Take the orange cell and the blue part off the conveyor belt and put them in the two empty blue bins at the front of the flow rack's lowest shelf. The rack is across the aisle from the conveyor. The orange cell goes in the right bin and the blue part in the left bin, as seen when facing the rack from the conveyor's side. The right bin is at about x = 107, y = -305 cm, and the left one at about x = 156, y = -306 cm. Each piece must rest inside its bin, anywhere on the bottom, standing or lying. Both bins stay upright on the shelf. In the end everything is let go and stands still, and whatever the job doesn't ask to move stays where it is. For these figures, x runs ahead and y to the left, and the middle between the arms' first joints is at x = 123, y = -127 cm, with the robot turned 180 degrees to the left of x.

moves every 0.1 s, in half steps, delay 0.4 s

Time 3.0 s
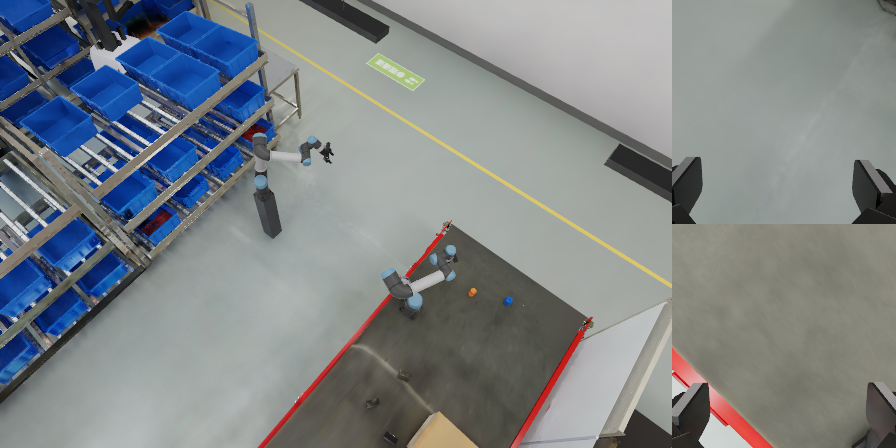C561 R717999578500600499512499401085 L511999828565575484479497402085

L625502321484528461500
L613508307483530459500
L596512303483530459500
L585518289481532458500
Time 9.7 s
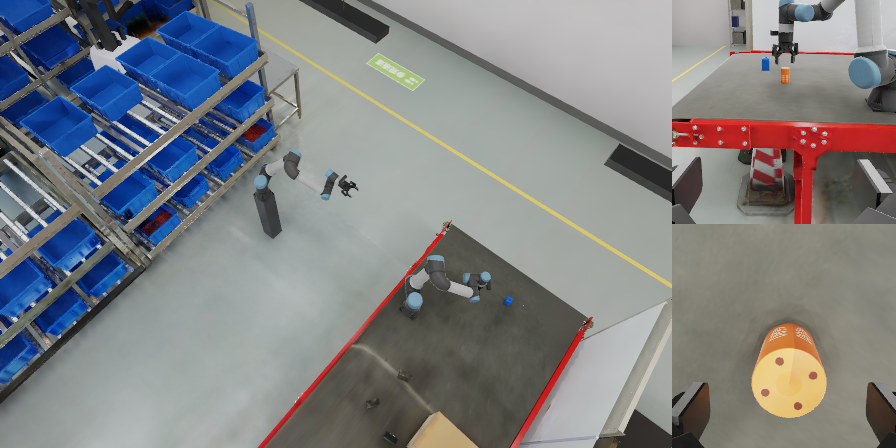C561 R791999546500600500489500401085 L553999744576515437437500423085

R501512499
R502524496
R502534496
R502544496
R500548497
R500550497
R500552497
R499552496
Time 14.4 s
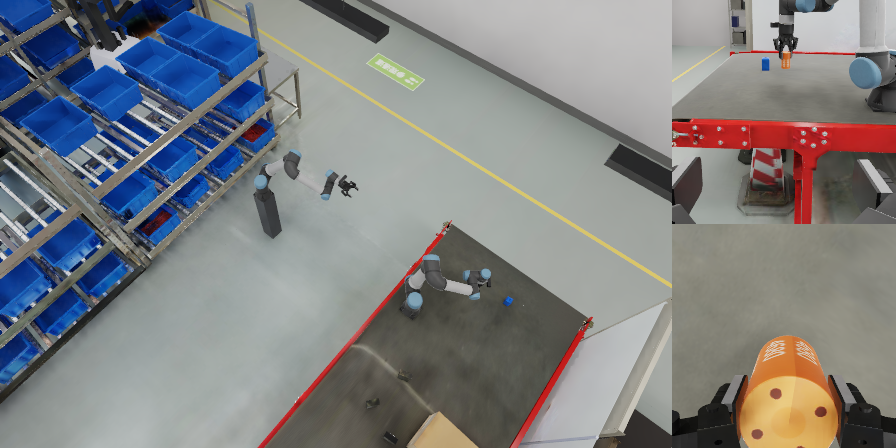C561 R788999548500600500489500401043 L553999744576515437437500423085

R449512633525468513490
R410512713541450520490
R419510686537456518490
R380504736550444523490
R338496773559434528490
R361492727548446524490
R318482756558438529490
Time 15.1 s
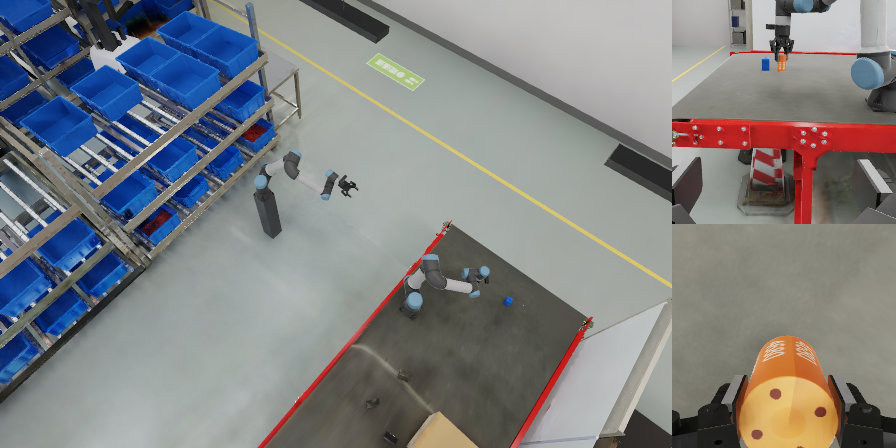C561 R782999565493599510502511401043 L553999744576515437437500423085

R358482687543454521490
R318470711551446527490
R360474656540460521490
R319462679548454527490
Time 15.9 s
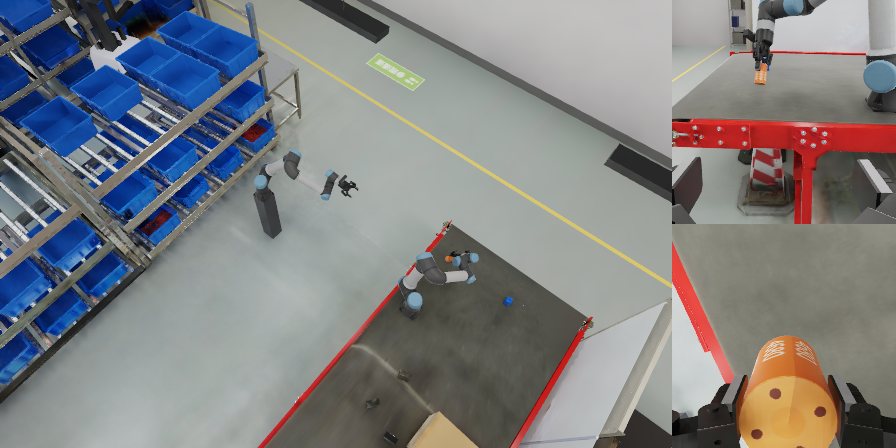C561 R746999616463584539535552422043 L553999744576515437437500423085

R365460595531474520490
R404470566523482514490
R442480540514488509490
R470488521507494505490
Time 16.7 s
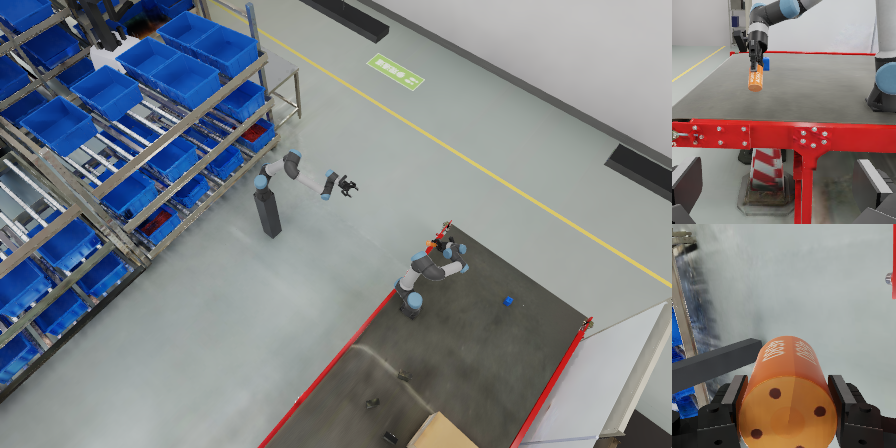C561 R712999643439563548540577450043 L553999744576515437437500423085

hold
hold
hold
hold
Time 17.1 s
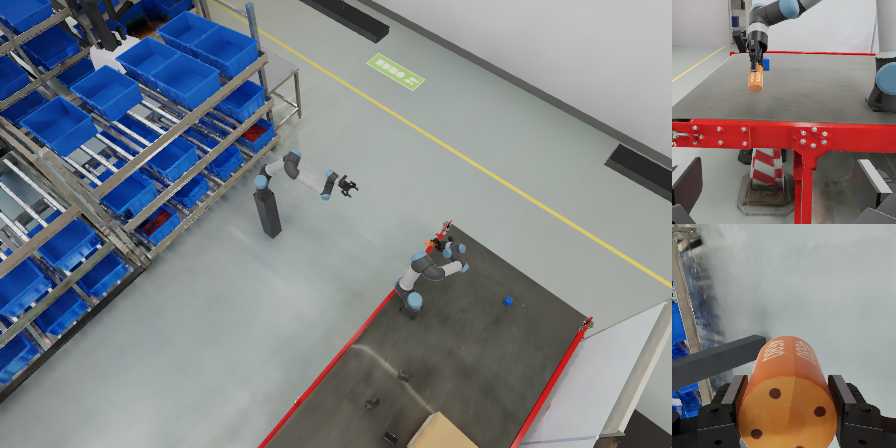C561 R711999644438562548539577450043 L553999744576515437437500423085

R497498505503500500490
R482492522507496505490
R459480547514490509490
R428464579522484516490
R398448611531478523490
R365432640538474531490
R335418664543472537490
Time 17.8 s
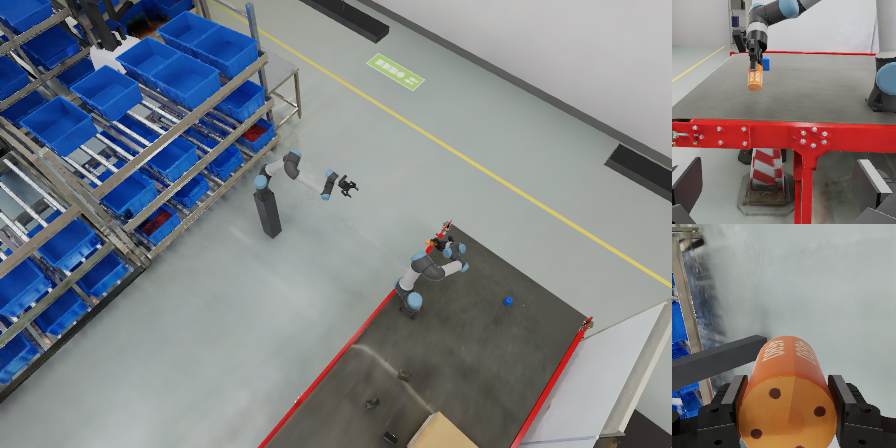C561 R710999646437560548539579453043 L553999744576515437437500423085

R309406682548472543490
R345426642539480535490
R328420649539482538490
R307416657540484542490
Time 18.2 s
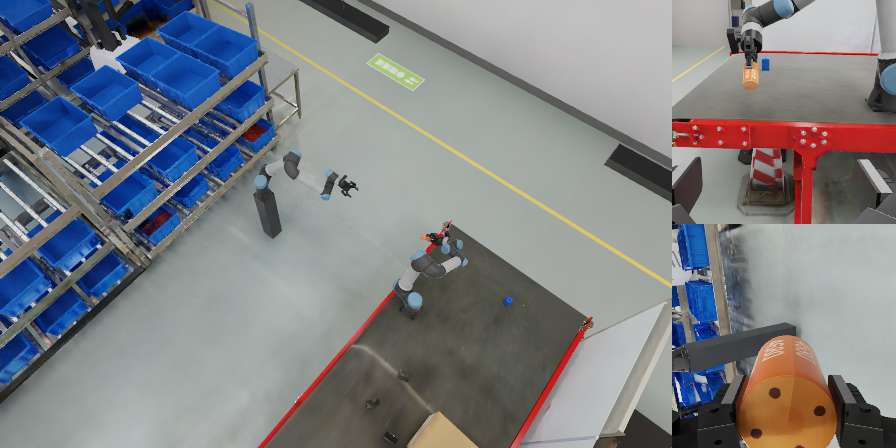C561 R698999659427548549535587467043 L553999744576515437437500423085

R343434625532488533490
R316428639534490539490
R294428647534492542490
R331444617526496533490
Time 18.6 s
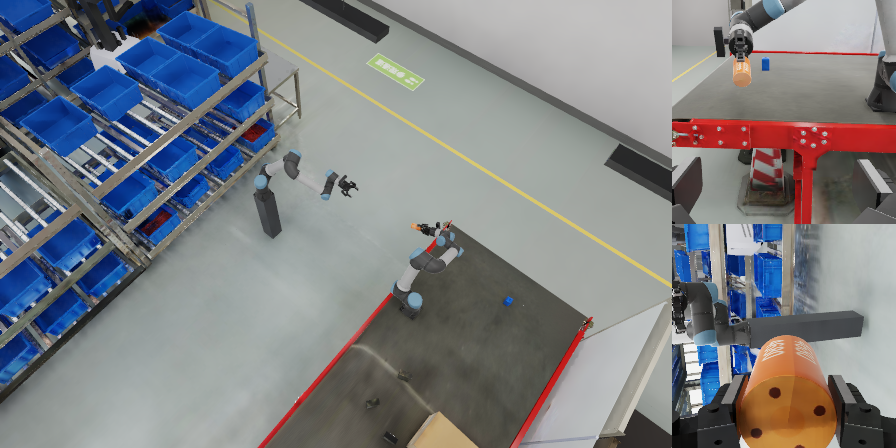C561 R675999680416524548520597488043 L553999744576515437437500423085

R304444628527498537490
R282448631524502540490
R324462602519504531490
R299468611518508532490
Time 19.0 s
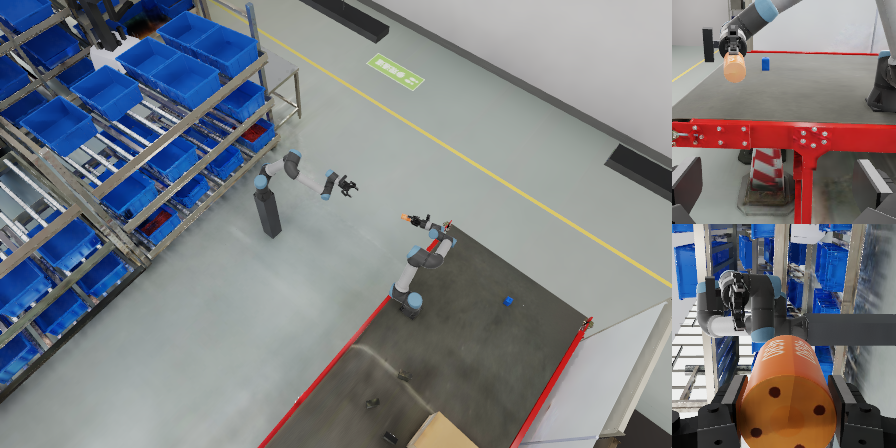C561 R653999697412503547505600502043 L553999744576515437437500423085

R284478608515512532490
R258486610512514532490
R305494584508512525490
R298504577506514522490
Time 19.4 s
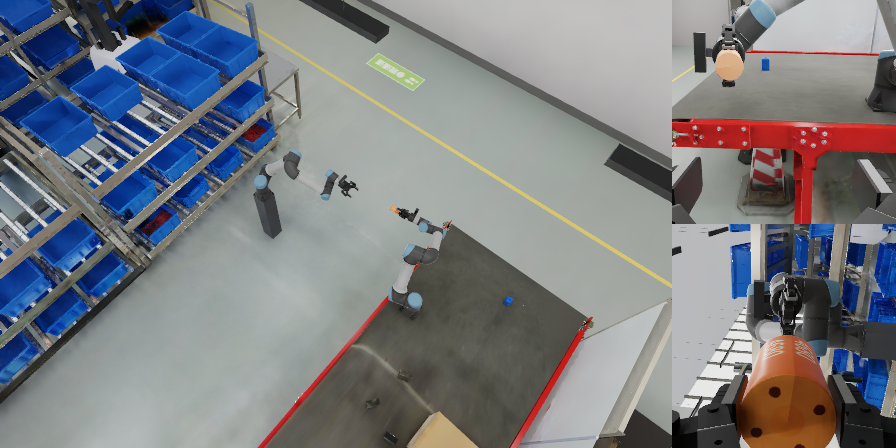C561 R630999711413486548491599512043 L553999744576515437437500423085

R300514567503516516490
R295524558502518514490
R299530550499518511490
R318534538498518510490
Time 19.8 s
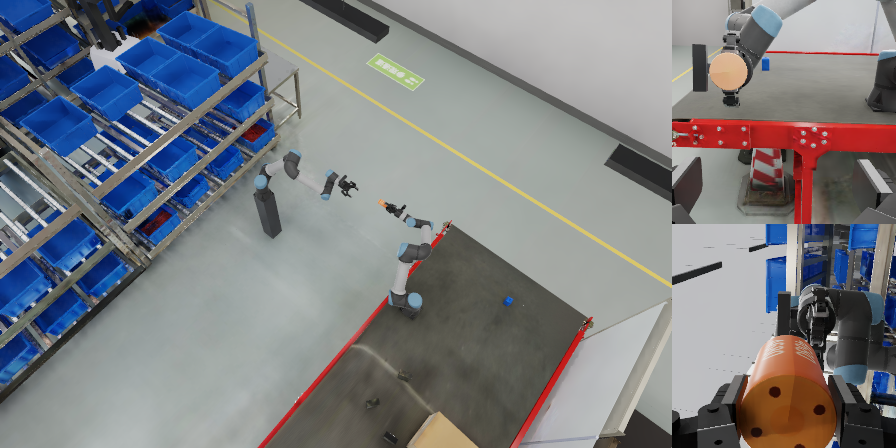C561 R607999721418475551481597517043 L553999744576515437437500423085

R348534527498514507490
R387528517498512504490
R427522511499508501490
R457516506
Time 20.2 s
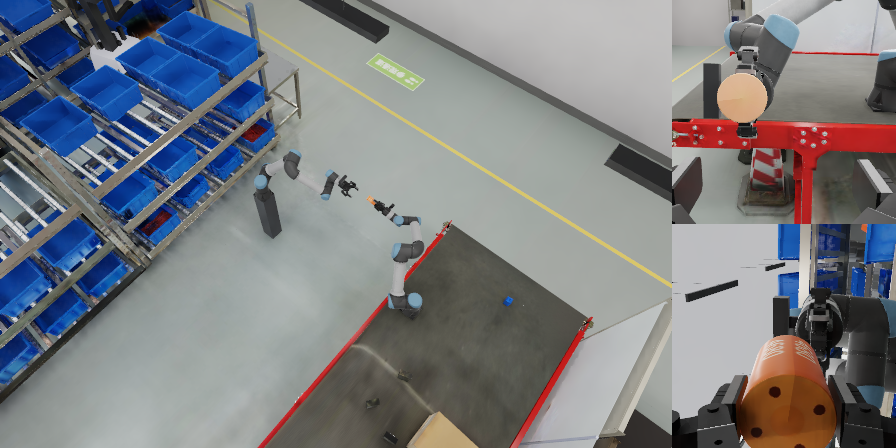C561 R581999729424470557477595519043 L553999744576515437437500423085

R479510503
R489508502
R494506500
R497506500
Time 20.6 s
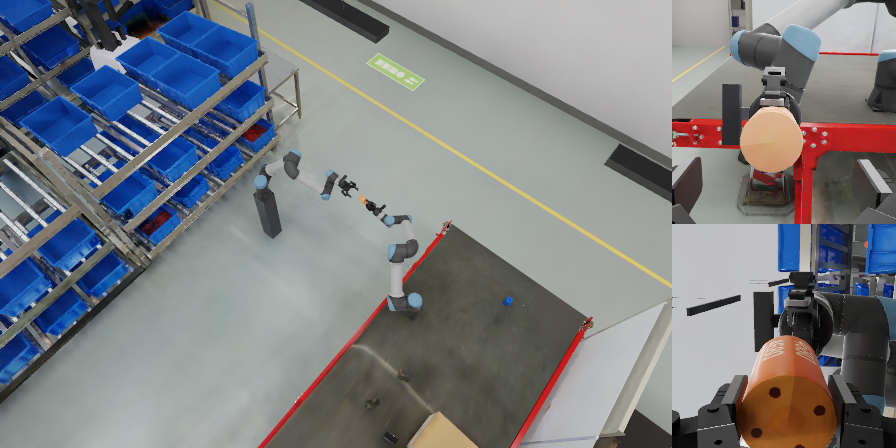C561 R570999730426469560476595520043 L553999744576515437437500423085

R499504499
hold
hold
hold
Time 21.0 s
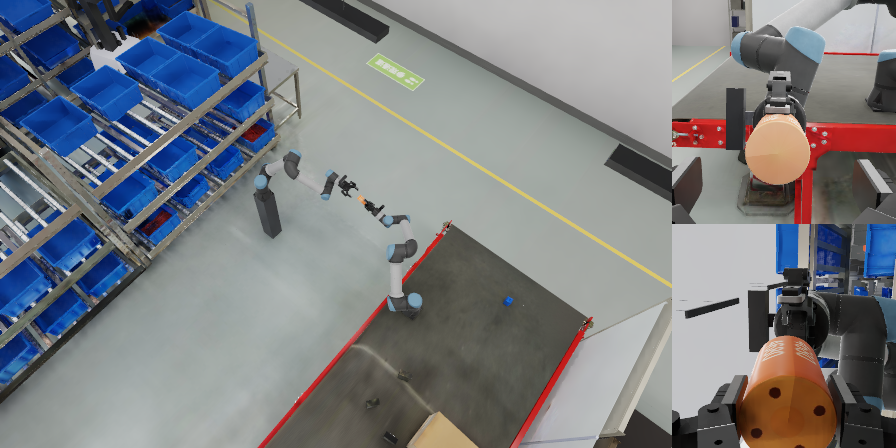C561 R569999731427469561476595520043 L553999744576515437437500423085

L518504487499500496500
L555514459491500487500
L584528432482500476500
L590536423480500475500
L569532436481500479500
L544524456488500487500
L523516474493500493500
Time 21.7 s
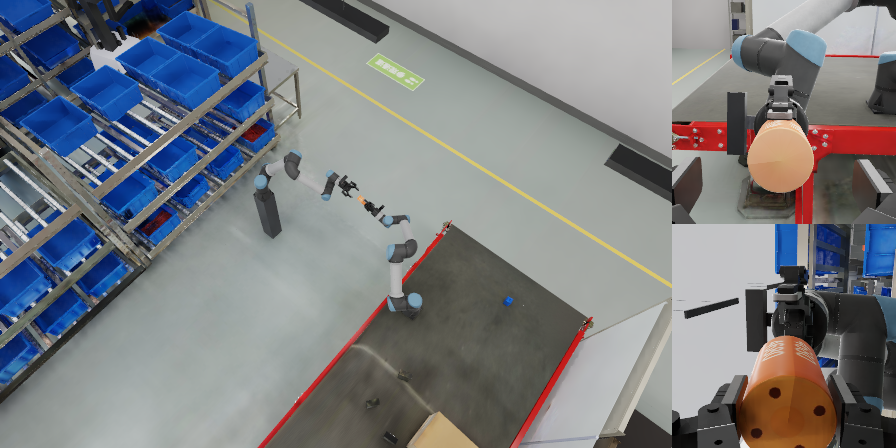C561 R569999730427469561476595520043 L558999740577510437437500423085

L511510485
L506508492
L503506495
L502504496
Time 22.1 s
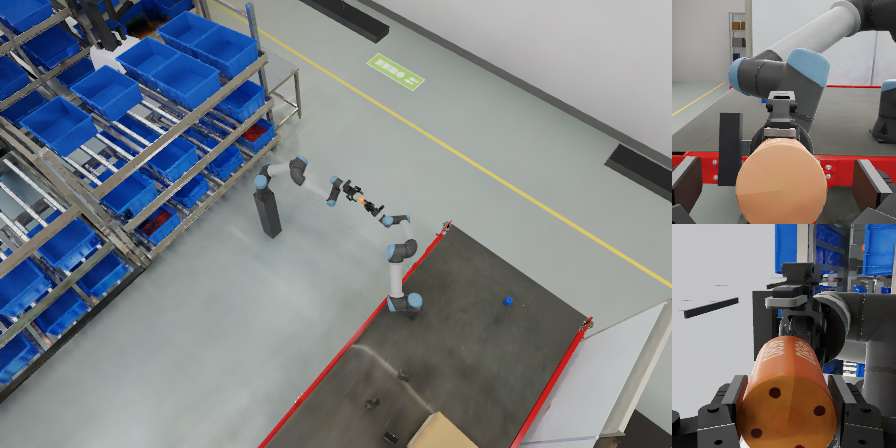C561 R569999730426469560476595519043 L564999734577501437437500423085

hold
hold
hold
hold
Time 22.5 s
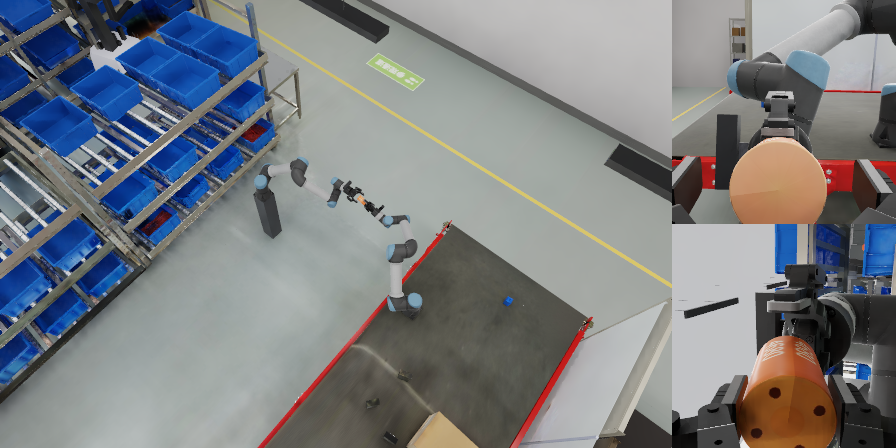C561 R569999730426469561476595519043 L565999734577500437437500423085

hold
L499500501500500500460
L499500501500500500460
L499500501500500500460
L499500501500500500460
L500498500500500500460
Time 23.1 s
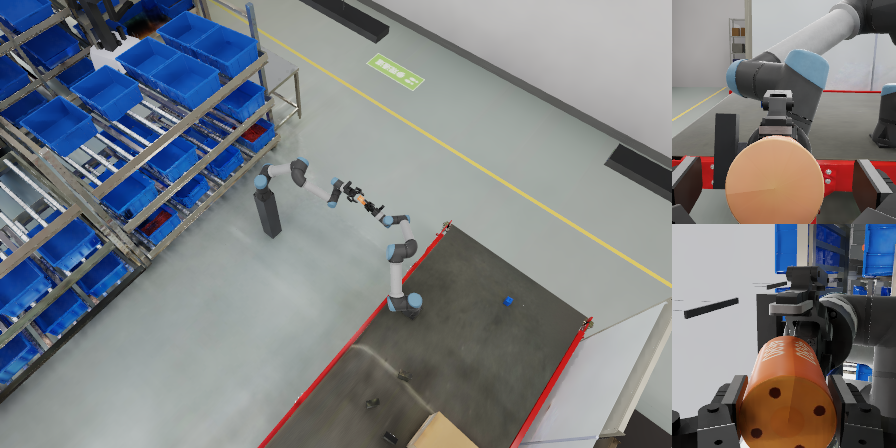C561 R569999730427469561476595519043 L565999733577500437437500423085

L500498500500500500460
L500498500500500500460
L500498500500500500460
R500498500500500500540 L499498499500500500460
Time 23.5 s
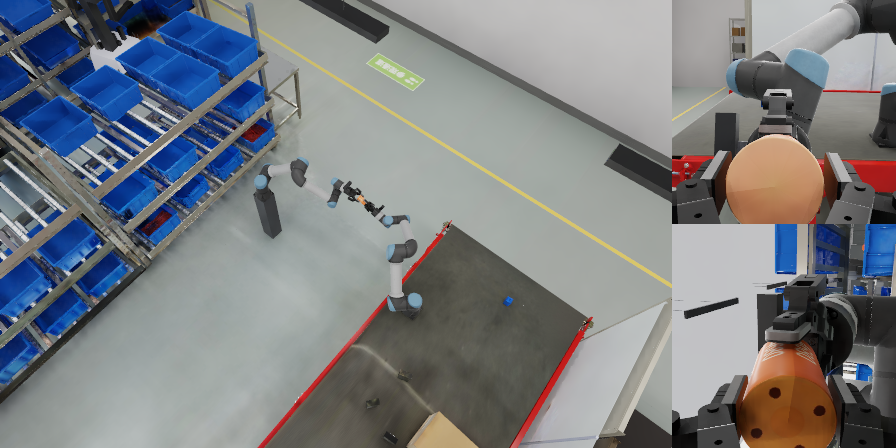C561 R569999730426469561476595519043 L565999734577500437437500423045

R500498500500500500540 L499498499500500500460
R500498500500500500540
R500498500500500500540
R500498500500500500540
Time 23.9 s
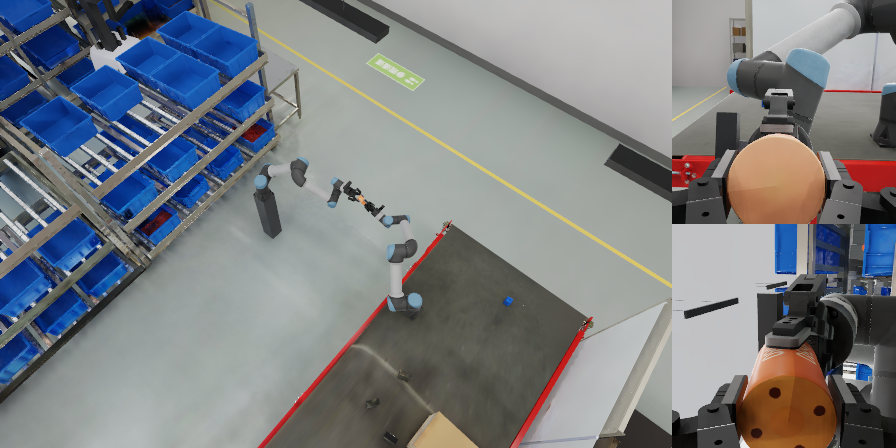C561 R569999730426469561476595519043 L565999734577500437437500423044

R500498500500500500526
R500500500500500500512 L500496500
L500496500
hold
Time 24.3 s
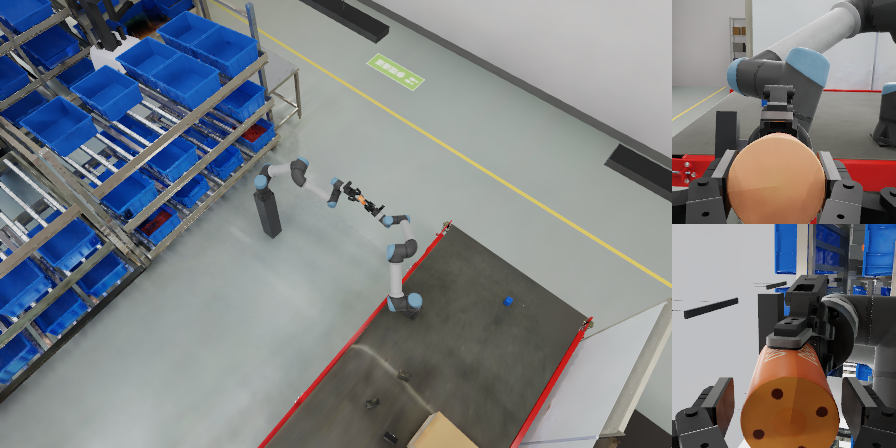C561 R569999730426470561476595519078 L565999733577501437437500423044

hold
hold
hold
hold
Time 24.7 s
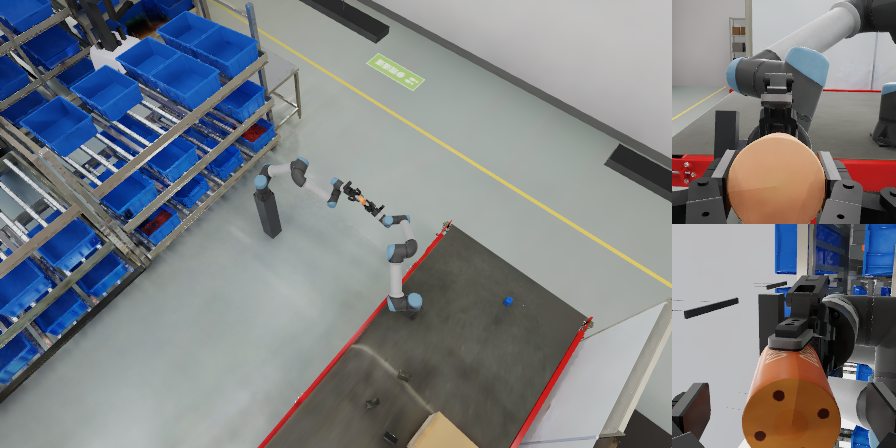C561 R569999730426470561476595519085 L565999733577500437437500423044

R507498502
R528494502503498497500
R561488502506496495500
R602480501512494489500
R645474495515494484500
R688470486520492477500
R727472476522492470500
R762476461524492463500
R709486465516494470500
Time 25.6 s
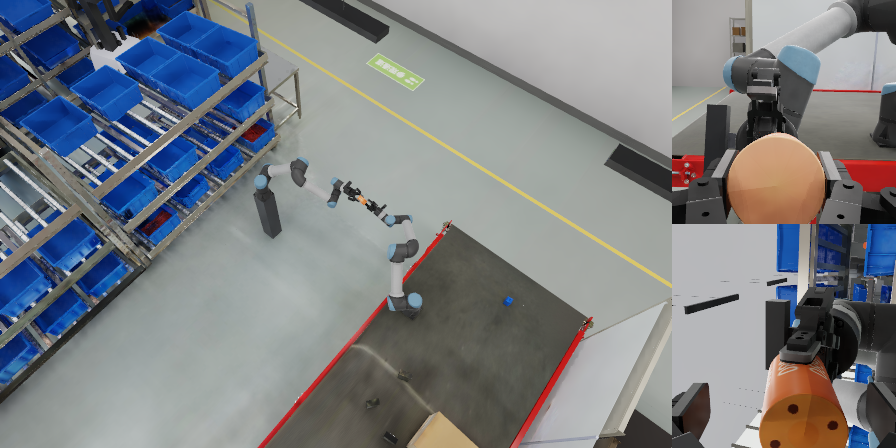C561 R578999731425470558479595522085 L565999733577500437437500423044

R728494450516494464500
R751504433515496457500
R702506442511496464500
R733516422510498457500
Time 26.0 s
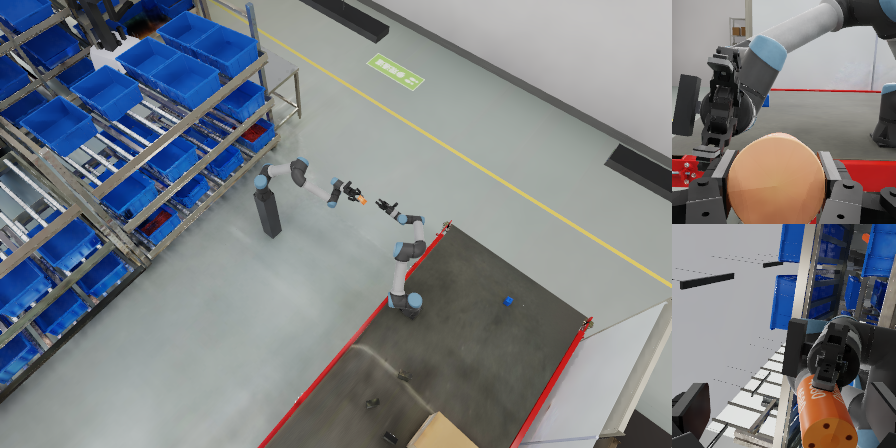C561 R605999728419474553489595531085 L565999733577500437437500423044

R760528401509498450500
R709526417505500458500
R739538393504500451500
R760550372499502445500
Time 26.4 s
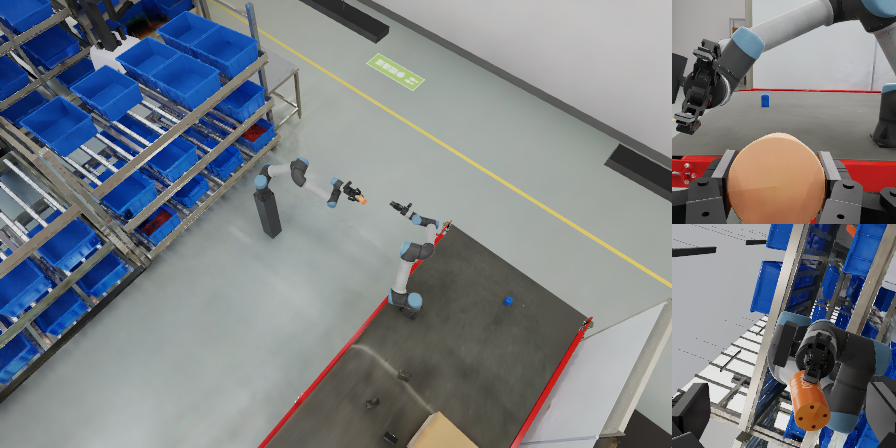C561 R631999722415484551503593536085 L565999733577500437437500423044

R708544391498502456500
R733554369495504449500
R671542400494504463500
R696552375490506455500
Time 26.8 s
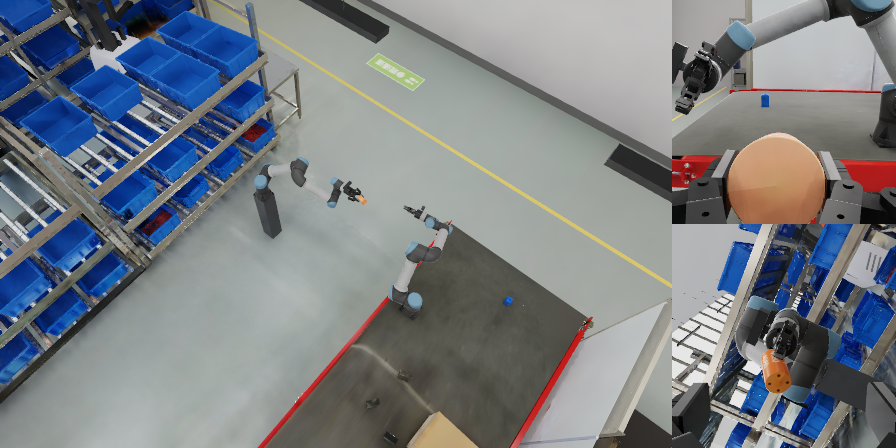C561 R659999710413499550521590538085 L565999733577500437437500423044

R718562351485508449500
R678552375487506458500
R693560353483508454500
R697562339480510453500
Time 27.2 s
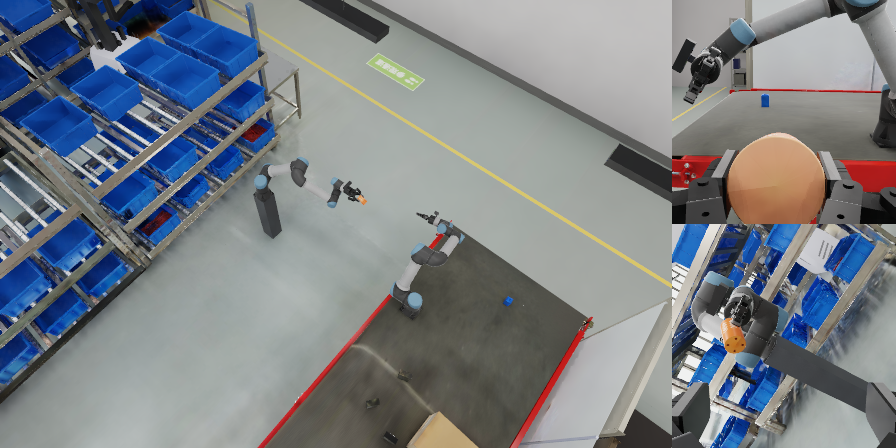C561 R685999697416516551539585537085 L565999733577500437437500423044

R655550371484508464500
R659550360481510463500
R650548359480510465500
R642546359479510468500
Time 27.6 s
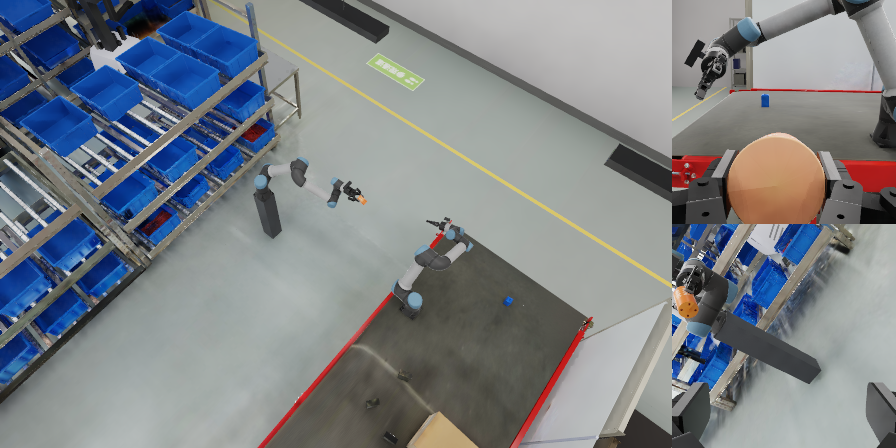C561 R708999680422535552555577531085 L565999733577500437437500423044

R626542370481510469500
R594532398484508476500
R562522432490506485500
R535514458493504493500
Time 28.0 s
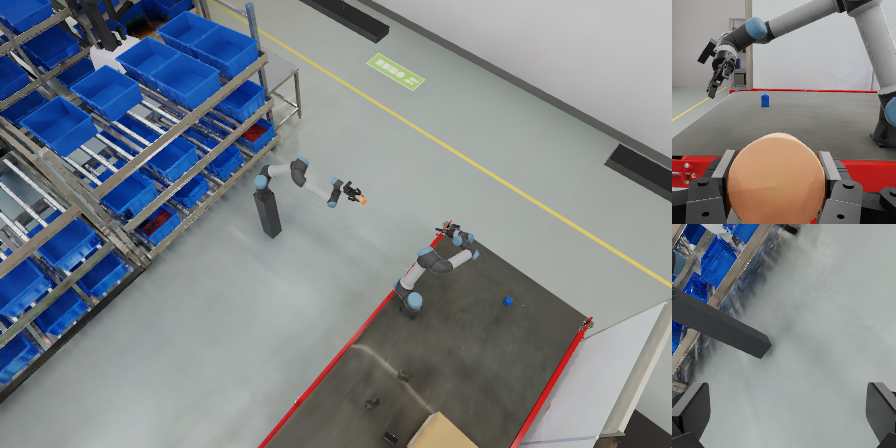C561 R728999664431551552568570522085 L565999733577500437437500423044

R517508477
R506506489
R502504493
R500504497
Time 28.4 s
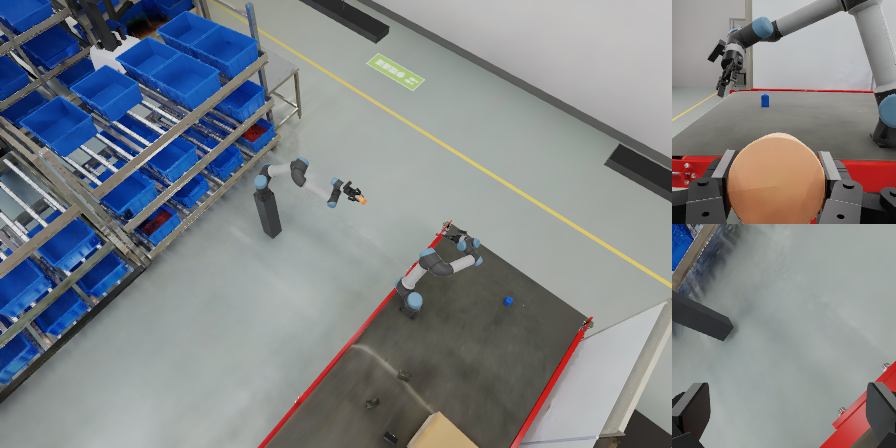C561 R739999652438560551575564516085 L565999733577500437437500423044

R500504497
hold
hold
hold
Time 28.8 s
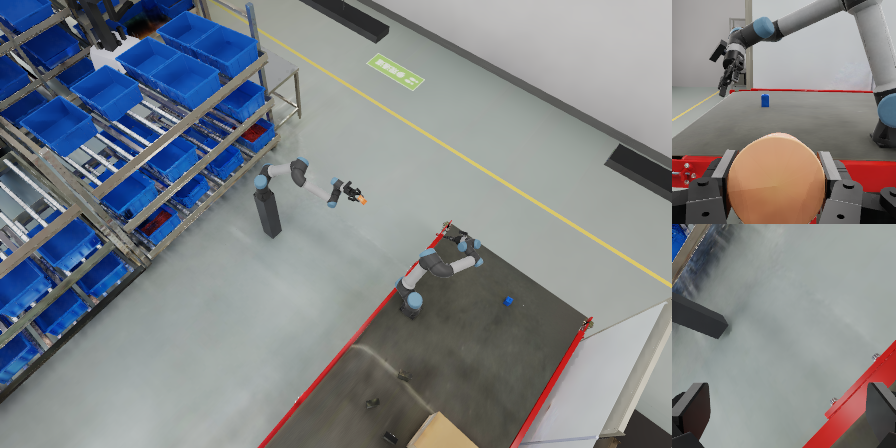C561 R740999651438560551575564515085 L565999733577500437437500423044

R519506494497500497500
R574520472492504488500
R657540433484508476500
R757566380475514463500
R729560391478512469500
R678546412482510476500
R728560365475514469500
R675546393480512478500
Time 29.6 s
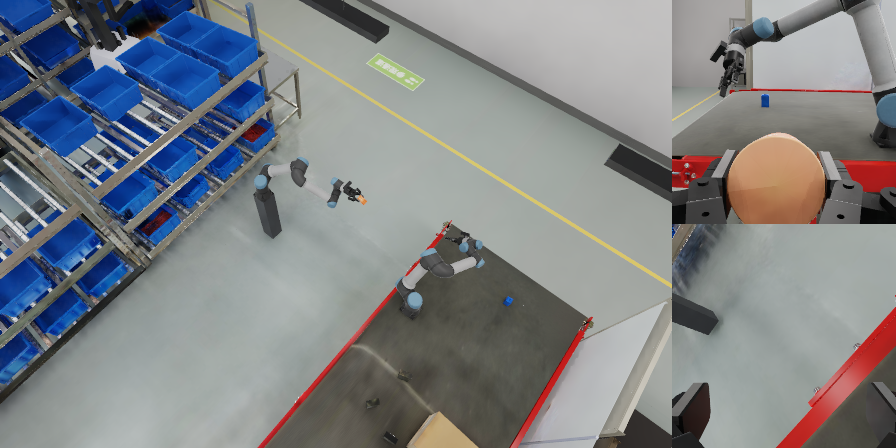C561 R751999646443566549579560511085 L565999733577500437437500423044

R764568312467520465500
R712554345473516473500
R664542377479512479500
R720554305468520472500
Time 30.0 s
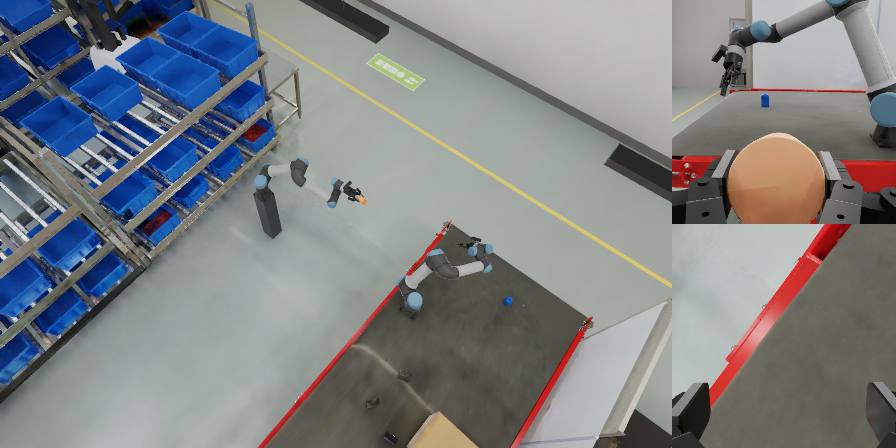C561 R780999630456578545587549500085 L565999733577500437437500423044

R671544343474516477500
R746558243459524469500
R693546290468520475500
R646536336476516481500
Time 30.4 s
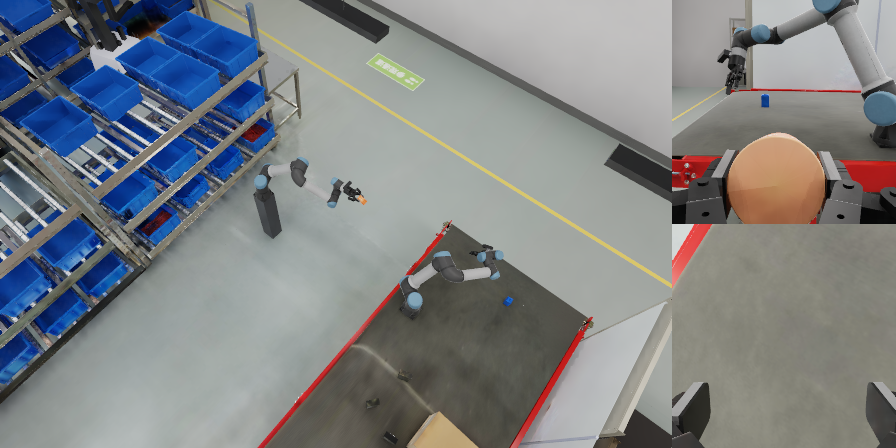C561 R804999611469587538592538489085 L565999733577500437437500423044

R677540269465522478500
R635532317471518483500
R674538232460526476500
R634532286469520482500
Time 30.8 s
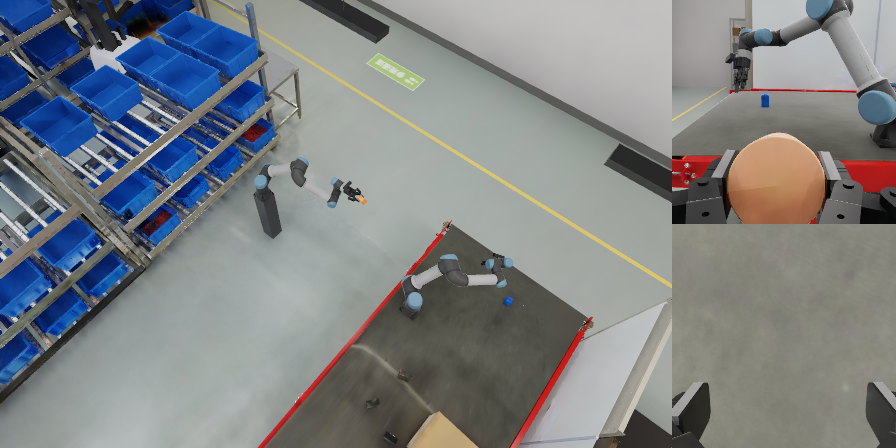C561 R826999589480594529594526478085 L565999733577500437437500423044

R645532238464524481500
R604524301472518487500
R601522288470520487500
R579520321475518490500
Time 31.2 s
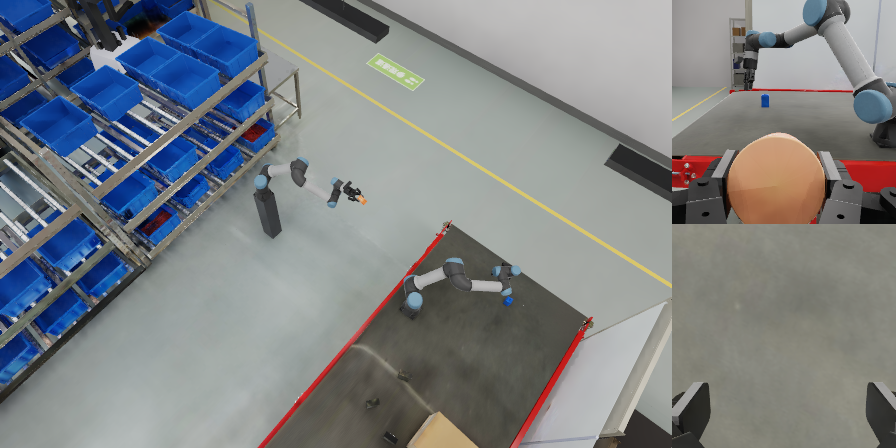C561 R844999563490598517593515467085 L565999733577500437437500423044

R556516367482512492500
R537512414488508495500
R520510453493504498500
R510508478
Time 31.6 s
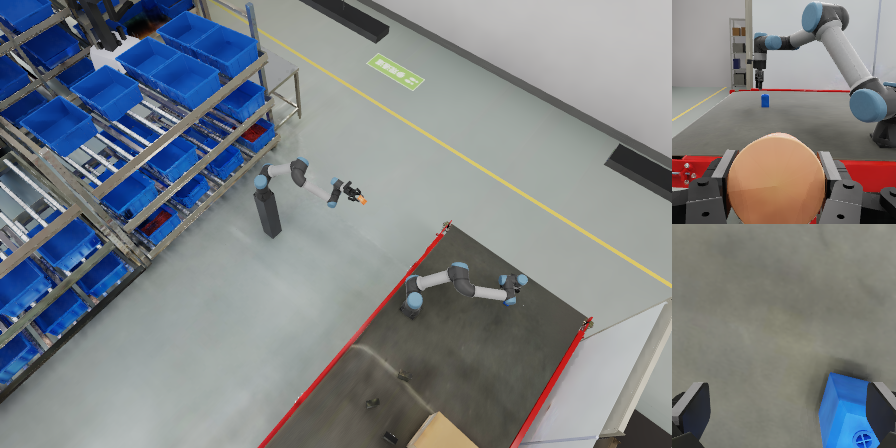C561 R857999538498600505591504458085 L565999733577500437437500423044

R506508489
R504508496
R501508499
R501506501
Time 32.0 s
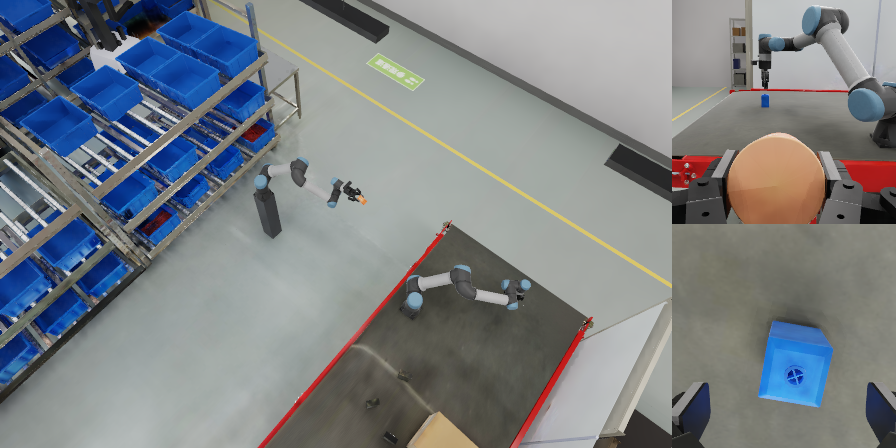C561 R861999528500600500589500455085 L565999733577500437437500423044

R499504501
hold
hold
hold
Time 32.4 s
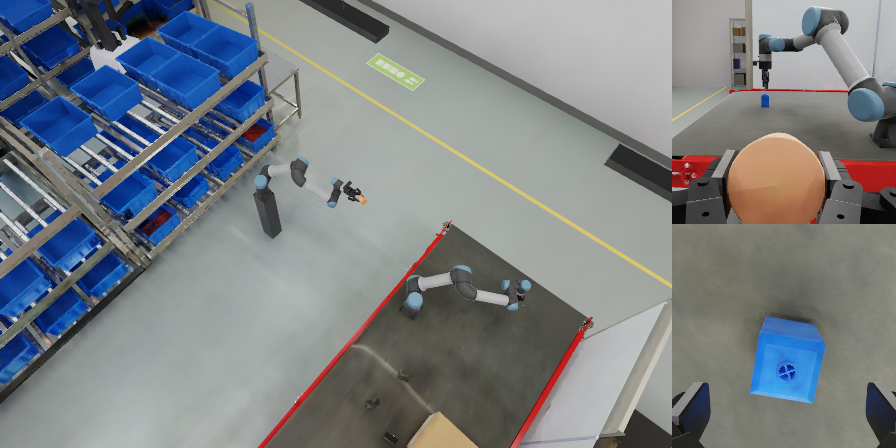C561 R862999527500600499589500455085 L565999733577500437437500423044

hold
L504512523500496503490
L510546584499486508490
L516598678499472517490
L510658793498452525490
L505642762499458523490
L499612704500466518490
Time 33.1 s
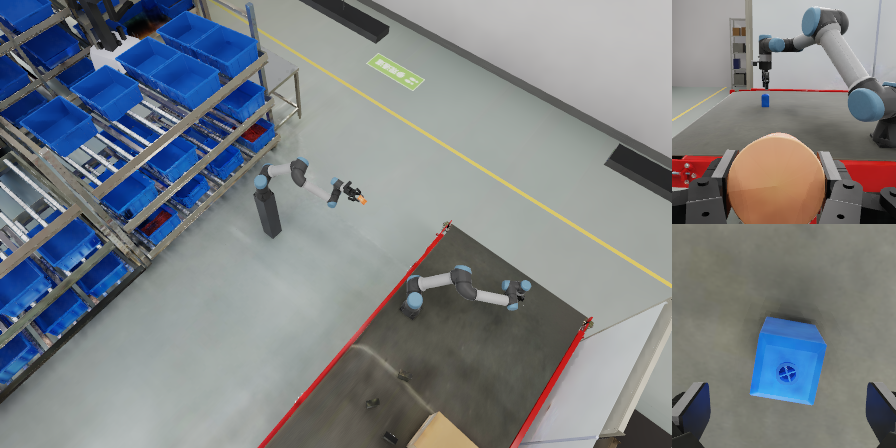C561 R861999527499600500589500455085 L565999737579501438438499421044

R503496500 L475646770498456525490
R503496500 L476614711499466520490
R503496500 L433672826497444530490
R503496500 L438640765497454524490
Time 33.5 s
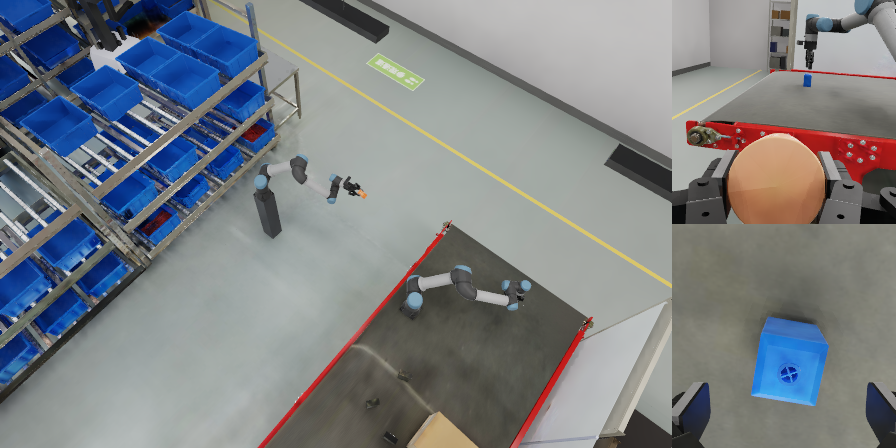C561 R861999527499600500589501455085 L567999766587508452452494412044

L446608705497464518490
L393648787494448527490
L408618725494460521490
L423596682496468517490
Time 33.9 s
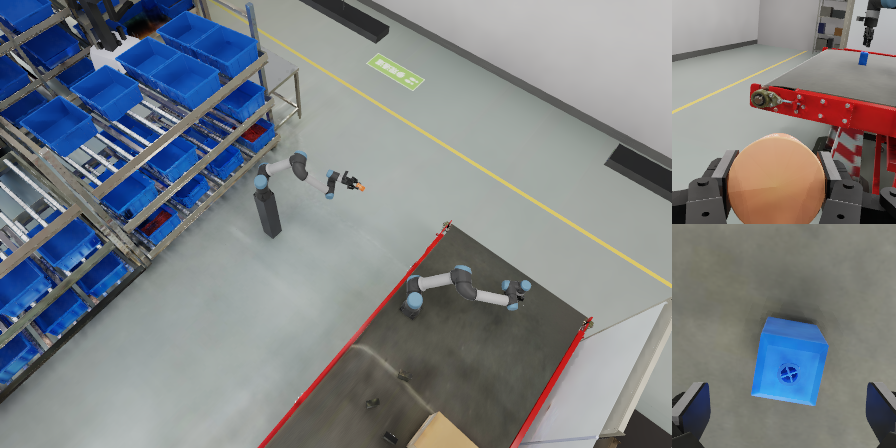C561 R861999527499600500589500455085 L562999797593517468470490405044

L353640769494448527490
L376612713494458521490
L394592673495466518490
L315628746493448525490
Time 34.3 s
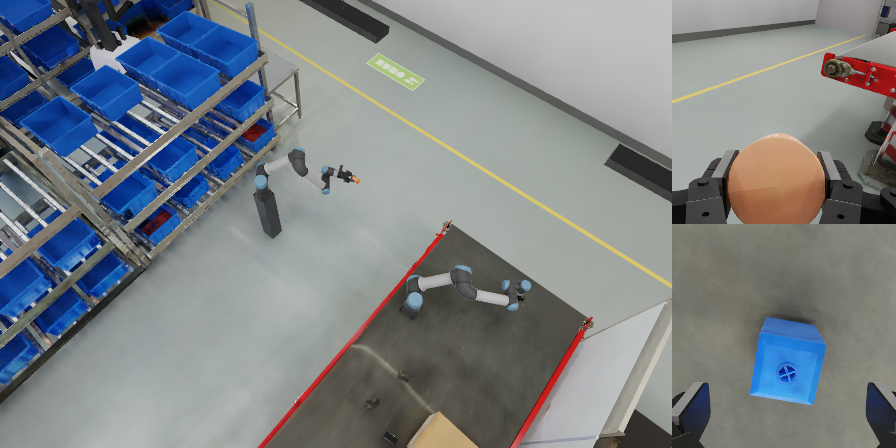C561 R862999527500600500589500455085 L552999824596524484487486402044

L346602694494458521490
L371582656496466517490
L287612712491448524490
L325588665493458519490
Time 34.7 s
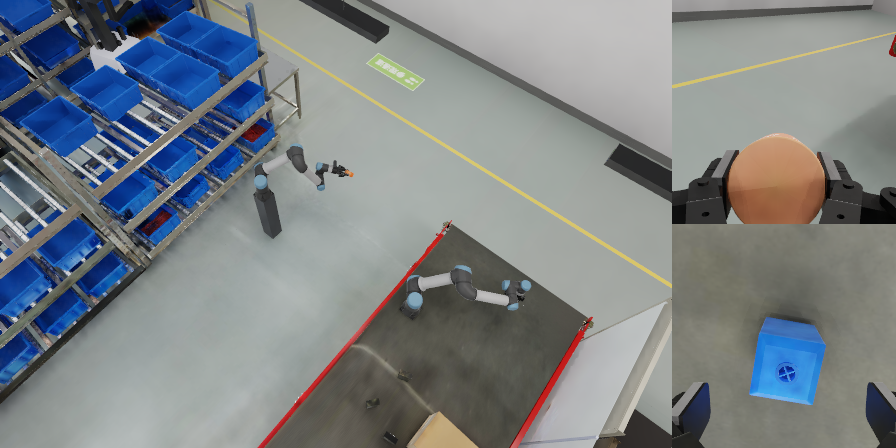C561 R862999527500600500589500455085 L539999846595531497503484401044

L356572633495466515490
L274594673490450522490
L318574632492460518490
L226596670490442525490
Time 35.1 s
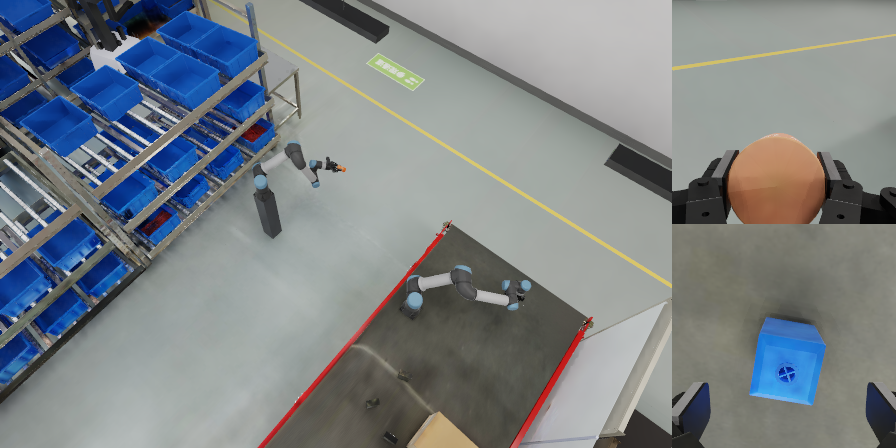C561 R862999527500600500589500455085 L519999870591539514522482404044

L278576629492454521490
L219582638489444523490
L283562598492458518490
L253562595490454519490
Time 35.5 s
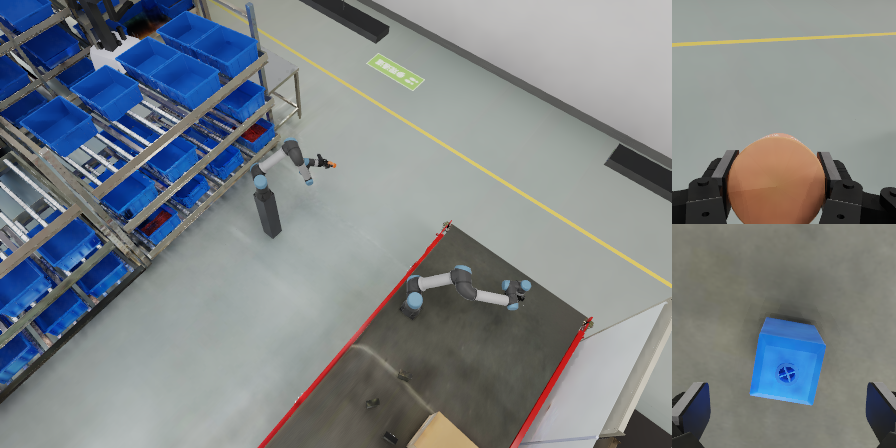C561 R862999527500600500589500455085 L496999888584547528540482410044

L260554579490456519490
L291544562492462515490
L347530541494472511490
L404518524497482508490
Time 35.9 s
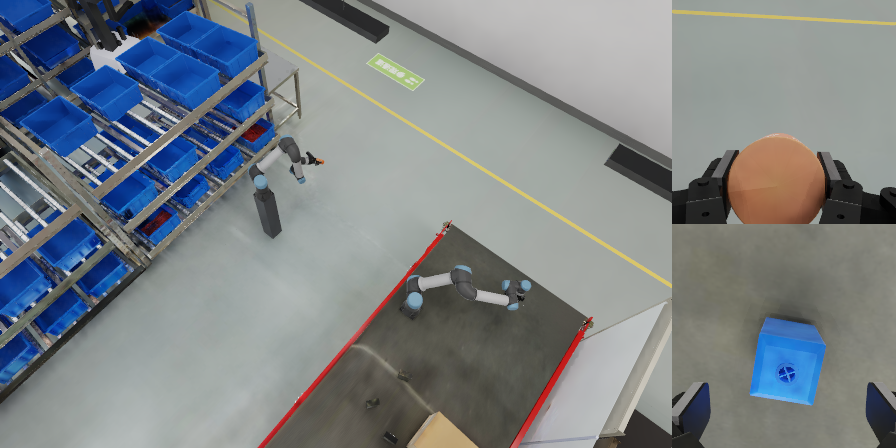C561 R862999527500600500589500455085 L463999905571556543561483422044

L448510511498490504490
L473506505500494503490
L486504502
L493504501
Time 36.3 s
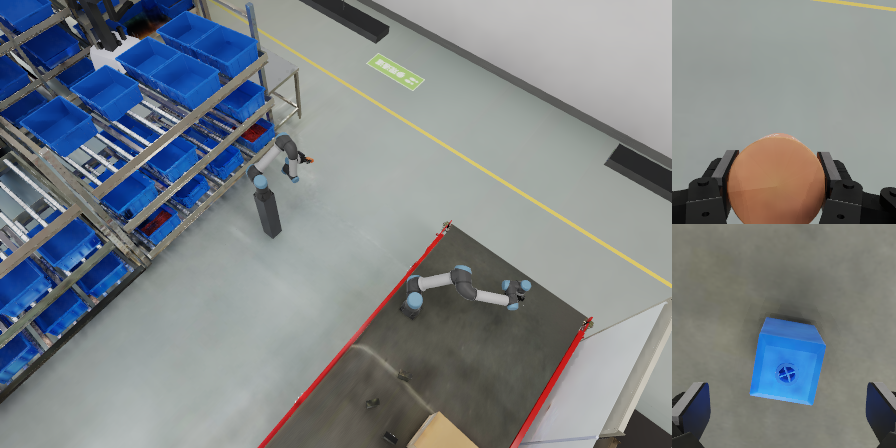C561 R862999527500600500589500455085 L444999910562560550571485431044

L496502501
hold
hold
hold
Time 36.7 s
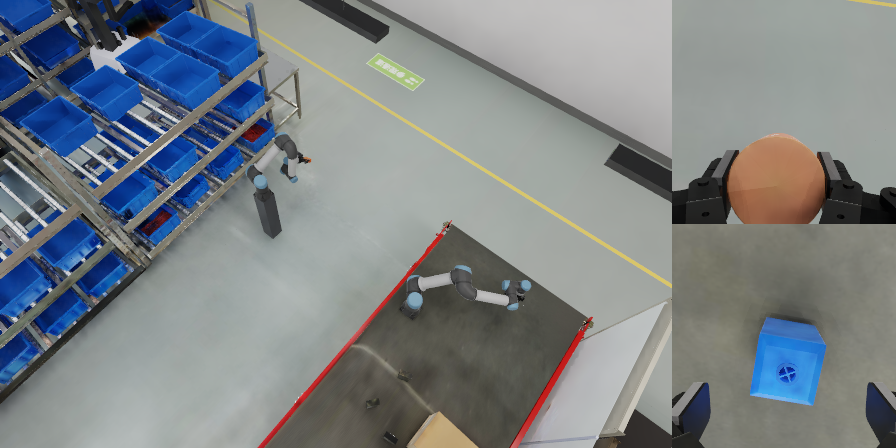C561 R862999527500600500589500455085 L441999911560561551572485432044

hold
L494504511500498500490
L470512548499486501490
L428526603500470503490
L375540666498448504490
L307554726500428506490
L331546692501438504490
